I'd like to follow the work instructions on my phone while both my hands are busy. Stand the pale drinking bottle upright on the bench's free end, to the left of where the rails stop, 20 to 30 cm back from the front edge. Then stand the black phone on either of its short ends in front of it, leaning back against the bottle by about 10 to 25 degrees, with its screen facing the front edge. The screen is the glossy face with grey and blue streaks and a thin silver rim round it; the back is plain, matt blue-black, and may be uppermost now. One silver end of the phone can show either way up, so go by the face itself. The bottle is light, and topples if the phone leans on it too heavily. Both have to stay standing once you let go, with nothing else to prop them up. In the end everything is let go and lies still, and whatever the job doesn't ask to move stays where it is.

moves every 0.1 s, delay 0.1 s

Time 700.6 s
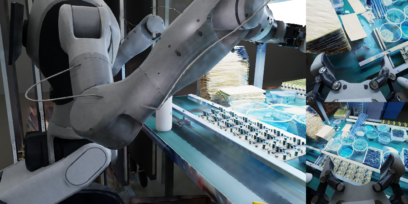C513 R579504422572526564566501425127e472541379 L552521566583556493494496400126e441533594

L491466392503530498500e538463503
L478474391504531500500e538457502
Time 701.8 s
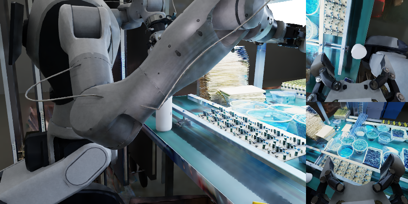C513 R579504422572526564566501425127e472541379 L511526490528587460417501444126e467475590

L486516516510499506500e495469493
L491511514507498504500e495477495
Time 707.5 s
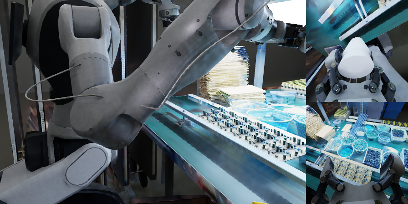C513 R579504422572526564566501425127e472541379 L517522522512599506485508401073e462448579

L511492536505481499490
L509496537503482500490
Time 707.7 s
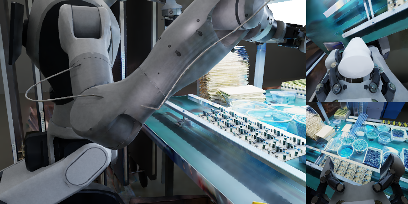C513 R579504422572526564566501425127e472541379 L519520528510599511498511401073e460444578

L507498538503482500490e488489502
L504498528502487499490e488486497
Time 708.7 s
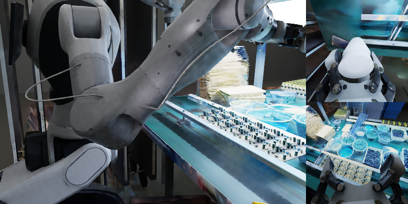C513 R579504422572526564566501425127e472541379 L521524561509597520542515410073e450440585

L502508529501489496490e492497504
L501510535501488496490e490496504
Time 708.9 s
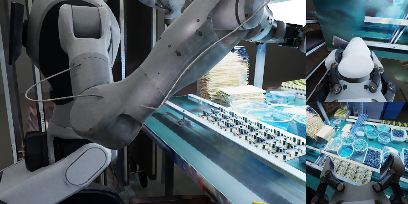C513 R579504422572526564566501425127e472541379 L522526565510597521547514413073e449440586

L502509537502486496490
L504509536501483495490
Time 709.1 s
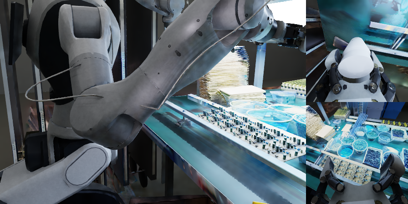C513 R579504422572526564566501425127e472541379 L522528573510597523555514418073e447440587

L502507524500489497490
L503505524502488497490
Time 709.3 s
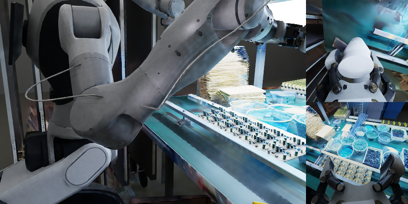C513 R579504422572526564566501425127e472541379 L522530578510596524564512424073e447441589

L506507526502483495490e503491486
L507508530503481495490
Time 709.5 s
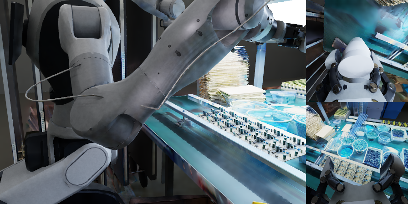C513 R579504422572526564566501425127e472541379 L522532582510596525571510431073e447440587

L507507528503482496490
L508507523502482496490e512497485
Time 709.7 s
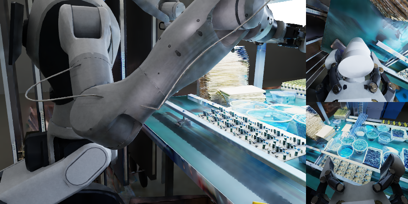C513 R579504422572526564566501425127e472541379 L523534588510596528581509441073e448439585

L508507521502481496490e513498484
L508506522503481496490
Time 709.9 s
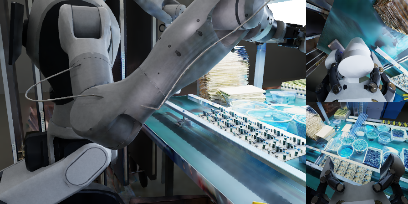C513 R579504422572526564566501425127e472541379 L525536591509595529588506453073e451439582

L508506521502482496490
L507514518501483497490e518504483
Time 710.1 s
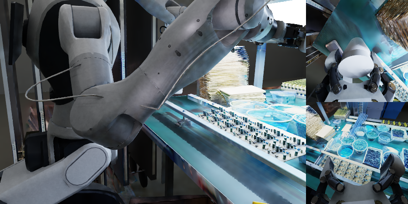C513 R579504422572526564566501425127e472541379 L526538595507595531594504466073e453439580

L507518517502485497490e521504477
L504511515503491498490
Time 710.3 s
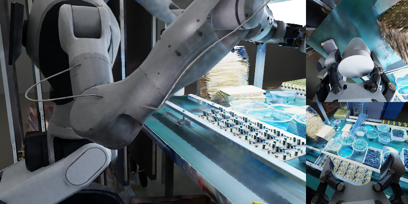C513 R579504422572526564566501425127e472541379 L527541597506595531597502477073e456440577

L502510509502496499490
L502512502e510502484
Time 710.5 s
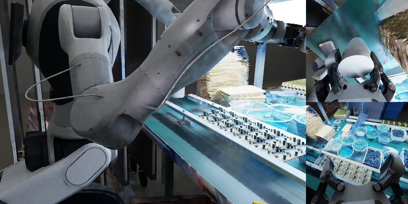C513 R579504422572526564566501425127e472541379 L528544600505594533598501483073e459441574

L500513501e511501481
L499509504
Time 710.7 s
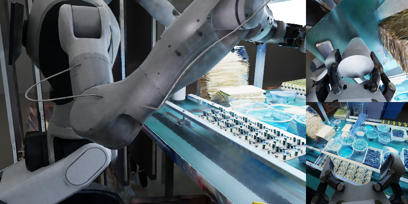C513 R579504422572526564566501425127e472541379 L528547599505594533599500483073e461442572

L499507504
L500505501
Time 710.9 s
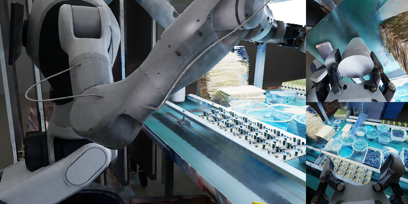C513 R579504422572526564566501425127e472541379 L528549600505594534599501483073e462442570

L501504501e507500485
L501505501e508500482
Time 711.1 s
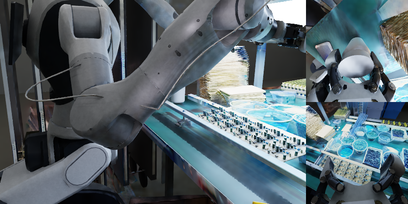C513 R579504422572526564566501425127e472541379 L528550599505594533599501483073e463442569

L500504503
L500504504
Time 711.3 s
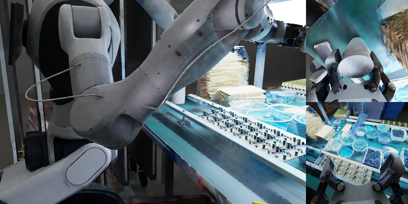C513 R579504422572526564566501425127e472541379 L528552599505594533599501483073e465443566

L501502501
L501502501e503501495
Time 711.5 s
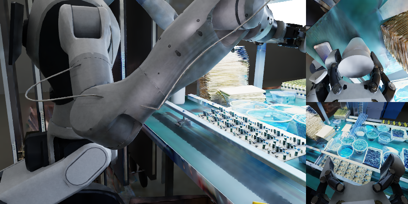C513 R579504422572526564566501425127e472541379 L528552600505594534599501483073e465443566

L501501501
L501501502
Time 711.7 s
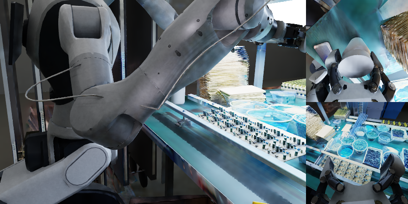C513 R579504422572526564566501425127e472541379 L528552600505594534599501484073e465443565

L500501502
hold
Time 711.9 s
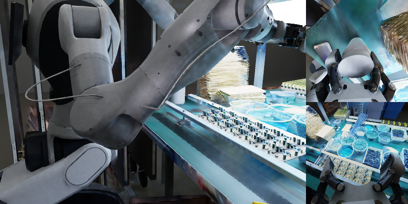C513 R579504422572526564566501425127e472541379 L528552600505594534599501484073e466443564

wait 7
L501501501500500500526
L501501501500500500526
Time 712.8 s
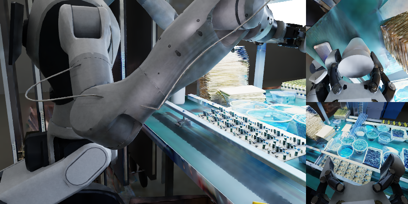C513 R579504422572526564566501425127e472541379 L528552600505594534599501484074e466443564

L500501501500500500522
L500500500500500500506
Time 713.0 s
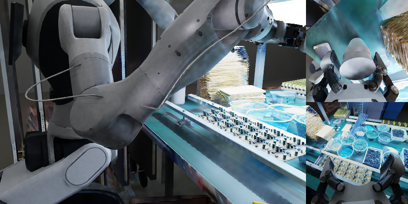C513 R579504422572526564566501425127e472541379 L528552600505594534599501483094e466443565

hold
hold
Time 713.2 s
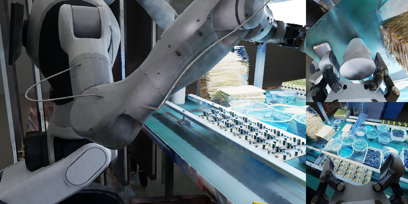C513 R579504422572526564566501425127e472541379 L528552600505594534599501483097e466443564

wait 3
L498481494
L497463489
L500453486
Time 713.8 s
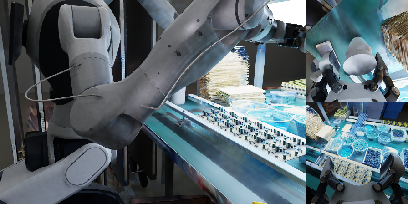C513 R579504422572526564566501425127e472541379 L527548599504594534599502484097e464441564

L499453484e483477475
L486467487497499500500e481477477
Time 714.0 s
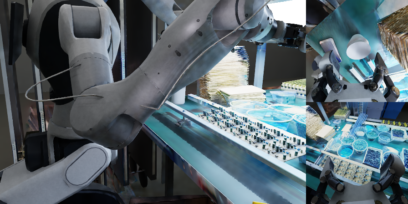C513 R579504422572526564566501425127e472541379 L527539596504594533599501484097e460436561

L472479494496497500500
L469487497495497501500
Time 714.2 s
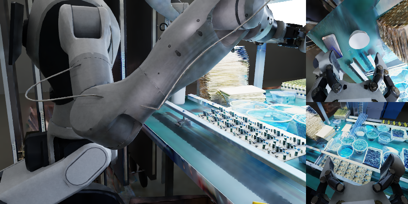C513 R579504422572526564566501425127e472541379 L523533593504595531599501484097e456431557

L469495496493497500500
L465502497492496500500e481487494
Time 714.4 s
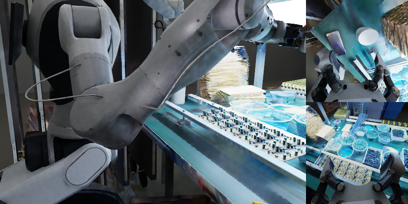C513 R579504422572526564566501425127e472541379 L517531592503596527599501486097e451428557

L461505497492496501500e482488492
L476502501497497501500
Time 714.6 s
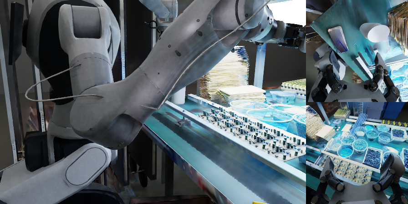C513 R579504422572526564566501425127e472541379 L510532591502598521599500489097e448426556

L479508500495497501500
L474516498493497500500
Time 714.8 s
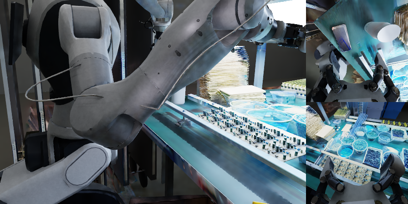C513 R579504422572526564566501425127e472541379 L505533591501598519600501491097e445424556

L467520498492496501500e492497505
L479512498495497501500e498499499
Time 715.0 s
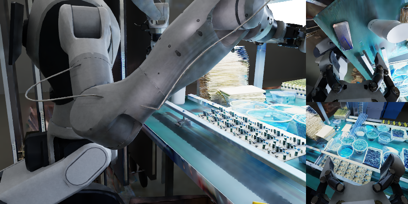C513 R579504422572526564566501425127e472541379 L500536591501599513600500493097e444424558

L482516500496497501500
L481523498495497500500
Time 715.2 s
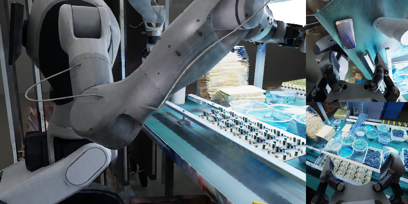C513 R579504422572526564566501425127e472541379 L496539591500599510600501494097e443424558

L475528498494496502500
L483519498495498501500
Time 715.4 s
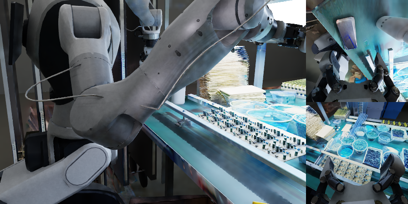C513 R579504422572526564566501425127e472541379 L492544590500600507600501496097e443424560

L487516499496498501500
L488515499497498501500
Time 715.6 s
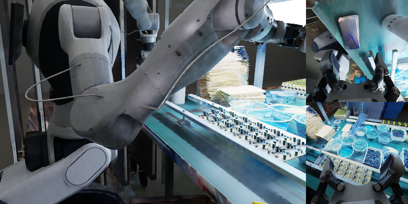C513 R579504422572526564566501425127e472541379 L489547590499600503600501498097e444425563

L488515499497498501500
L491512499497498500500
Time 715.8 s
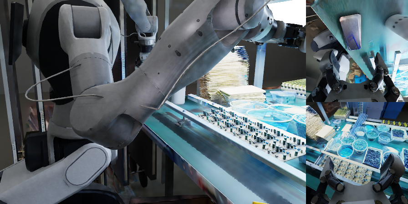C513 R579504422572526564566501425127e472541379 L487550590498600502600502499097e444426565

L492510499
L493508499498499500500
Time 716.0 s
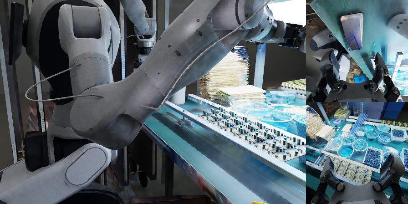C513 R579504422572526564566501425127e472541379 L485553590499600500600501500097e445426566

L494507499
L495507499498499500500
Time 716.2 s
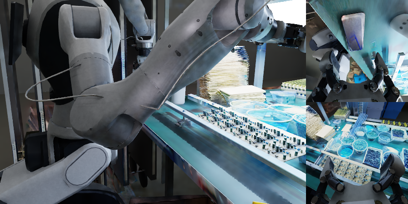C513 R579504422572526564566501425127e472541379 L484554589499600499600501500097e445427567

L495507499
L495507500498499501500
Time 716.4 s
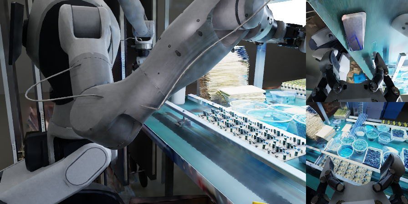C513 R579504422572526564566501425127e472541379 L483555589499600498600501501097e445427568

L496505500
L499502500
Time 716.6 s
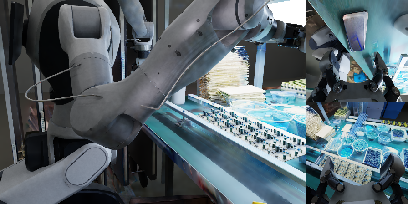C513 R579504422572526564566501425127e472541379 L482556589498600496600502501097e445428569

hold
hold
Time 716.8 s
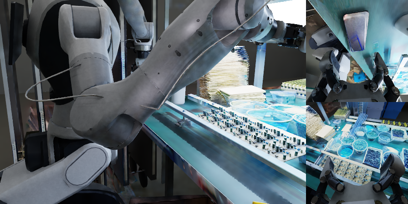C513 R579504422572526564566501425127e472541379 L482557589498600496600502501097e446428569

hold
L501514493494500500500
L501527487487499500500
L499522490490499500500
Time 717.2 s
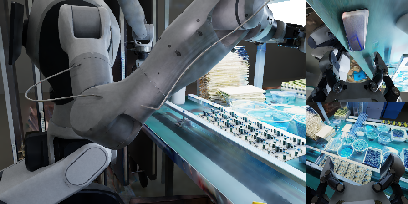C513 R579504422572526564566501425127e472541379 L482560587498600490600502501097e447430572

L499522490490499500500
L501528486487500500500
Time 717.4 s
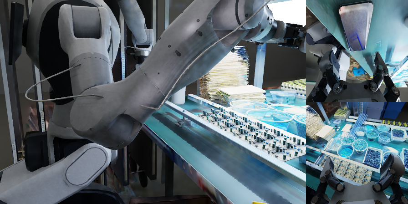C513 R579504422572526564566501425127e472541379 L482565585498599483600502502097e449434577

L500522490490499500500
L500520495495499500500
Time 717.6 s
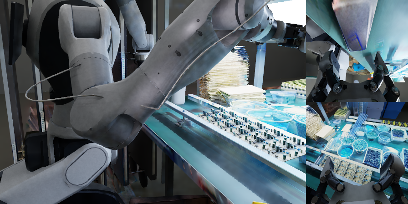C513 R579504422572526564566501425127e472541379 L482570583498597475600502502097e451438582

L501522496496500500500
L499522496496500500500
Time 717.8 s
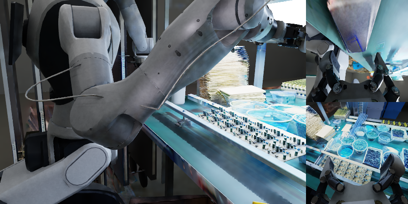C513 R579504422572526564566501425127e472541379 L482574582499596472600502502097e453442584

L500518498
L500515499
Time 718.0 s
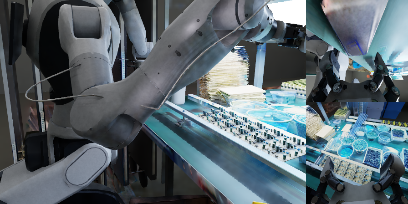C513 R579504422572526564566501425127e472541379 L482578581499595469600502502097e455445586

L501512499
L501508499
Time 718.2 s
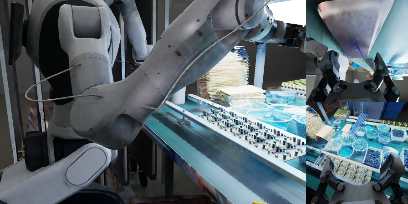C513 R579504422572526564566501425127e472541379 L482581581499595469600502502097e456448587

L501507499
L501507500
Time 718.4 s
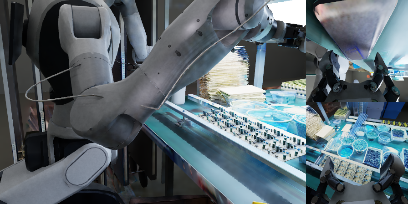C513 R579504422572526564566501425127e472541379 L482583581498595469600502502097e457449587

L500508500
L501508500
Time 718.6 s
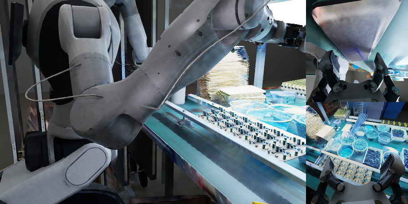C513 R579504422572526564566501425127e472541379 L482584581498595469600502502097e457450588

L501507499
L501504499
